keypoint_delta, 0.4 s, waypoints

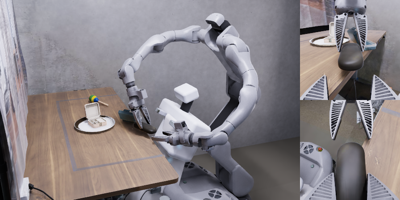R -32 772 1684, 34 88 -32, -70 0 -72, 60. L 52 803 1600, -70 25 66, 69 0 73, 85. Camera 834, 0 34 94, 100 0 0

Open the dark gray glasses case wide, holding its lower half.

R500500500497500497503500503 L478500523503502503497503497
